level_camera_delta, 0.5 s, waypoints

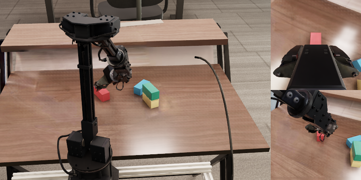R -92 540 844, -39 70 60, 83 -1 56, 51. Camera 607, 0 55 83, 100 0 0

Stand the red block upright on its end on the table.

R496510510500502499500
